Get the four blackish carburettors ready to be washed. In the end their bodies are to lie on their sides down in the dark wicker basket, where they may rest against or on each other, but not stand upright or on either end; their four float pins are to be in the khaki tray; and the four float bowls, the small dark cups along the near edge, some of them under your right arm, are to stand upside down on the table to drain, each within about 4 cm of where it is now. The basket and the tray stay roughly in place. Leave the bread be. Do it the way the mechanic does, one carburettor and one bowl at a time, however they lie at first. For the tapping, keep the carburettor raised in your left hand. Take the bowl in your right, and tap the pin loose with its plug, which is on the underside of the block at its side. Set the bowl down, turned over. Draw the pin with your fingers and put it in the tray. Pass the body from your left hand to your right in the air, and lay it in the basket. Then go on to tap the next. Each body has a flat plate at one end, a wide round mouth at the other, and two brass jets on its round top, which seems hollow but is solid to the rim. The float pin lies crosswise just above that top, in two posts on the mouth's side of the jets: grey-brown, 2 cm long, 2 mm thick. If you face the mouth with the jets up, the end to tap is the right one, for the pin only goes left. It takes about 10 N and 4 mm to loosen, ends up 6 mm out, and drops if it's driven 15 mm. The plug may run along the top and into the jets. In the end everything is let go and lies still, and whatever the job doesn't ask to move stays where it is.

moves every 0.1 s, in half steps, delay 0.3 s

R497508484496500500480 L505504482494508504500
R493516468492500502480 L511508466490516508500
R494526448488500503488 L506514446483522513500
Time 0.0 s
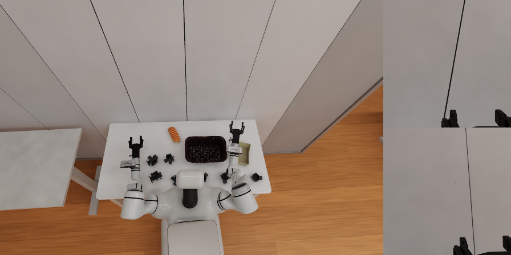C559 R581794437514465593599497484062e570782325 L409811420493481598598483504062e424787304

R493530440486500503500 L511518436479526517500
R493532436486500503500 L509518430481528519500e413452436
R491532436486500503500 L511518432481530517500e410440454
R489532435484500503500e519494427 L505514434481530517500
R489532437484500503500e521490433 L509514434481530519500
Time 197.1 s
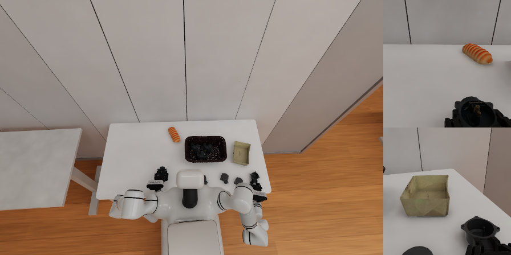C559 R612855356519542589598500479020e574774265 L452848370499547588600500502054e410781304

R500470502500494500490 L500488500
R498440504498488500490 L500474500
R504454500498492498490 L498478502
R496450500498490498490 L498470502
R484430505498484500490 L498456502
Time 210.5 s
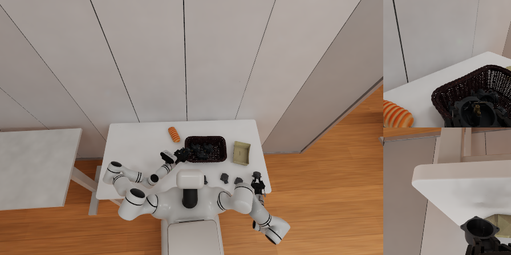C559 R614845357521537591402508519020e597762269 L493820394552547571580500441054e404754340

R498528492498504508490
R500524490492502504490
R497530484488500501490
R497532480486500503490
R497532478486500503490
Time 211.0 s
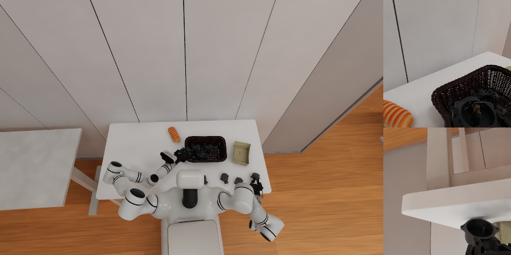C559 R613851357523538590403499525020e594767272 L493820394552547571580500441054e404754340

R499524482490500502490
R499524482490500502490
R499526482488500501490
R499528482486502503490
R499524482488502503490
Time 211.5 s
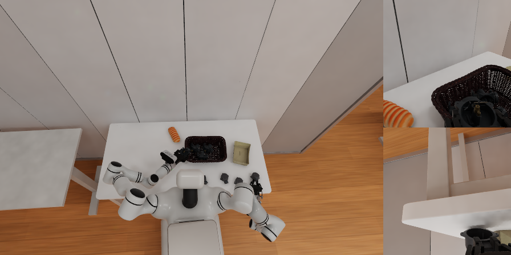C559 R613855355523543587403499525020e595766271 L493820394552547571580500441054e404754340

R501516486492500502490
R501512486
R501512488
R501512488
R501510488
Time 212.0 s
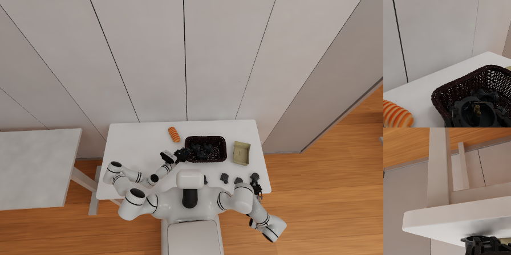C559 R612857354522548585403499526020e596765271 L493820394552547571580500441054e404754340

R500508490
R500506494
R500504496
hold
hold
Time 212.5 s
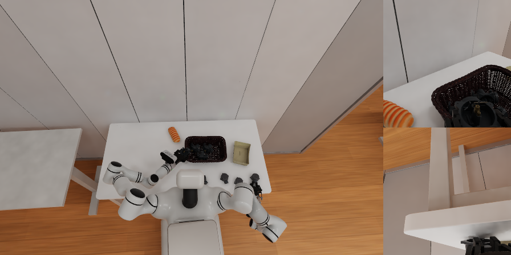C559 R612858353522550584403500526020e596765271 L493820394552547571580500441054e404754340

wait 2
R502500500500500500519
R502498500500500500519
R502496504502500500515
R500494506
R500494506
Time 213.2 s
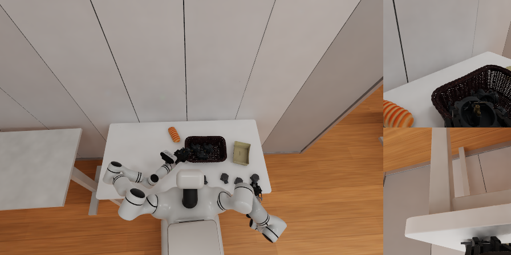C559 R612859352522551583403500526029e596765271 L493820394552547571580500441054e404754340

R498496506
R500496506
R496482494498492492500
R495468482495484484500
R499458474491480480500
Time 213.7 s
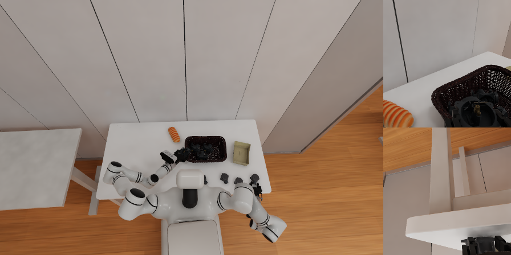C559 R612859352522550583403500526037e596764270 L493820394552547571580500441054e404754340

R499448480489476477500
R501442488489474477500
R500442490491474478500
R488448497493474478500
R476456503491474478500
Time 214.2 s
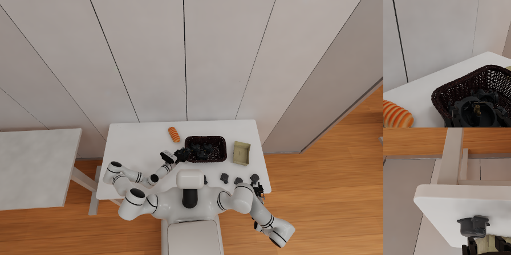C559 R611848350516552584402517507037e600754265 L493820394552547571580500441054e404754340

R470466507493478480500
R470472509495482484500
R480486503492466454500
R496496498493448424500
R500504494494444418500e485504485
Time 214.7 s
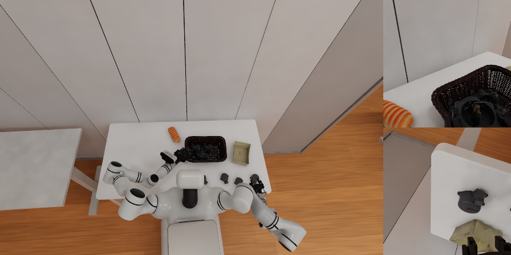C559 R606837351507555583409537483037e604742262 L493820394552547571580500441054e404754340

R502504494492444414500
R488500501500464446474
R468496509507480478474
R455494514511480480484
R449488522513476479500
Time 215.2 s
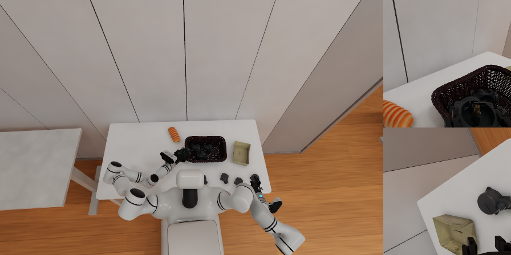C559 R604835352506555584469580450032e600742258 L493820394552547571580500441054e404754340

R443490522513476477500
R445488524515476477500
R443490524515476477500
R443488524515476475500
R441488523515476477500 L500498502506504504490
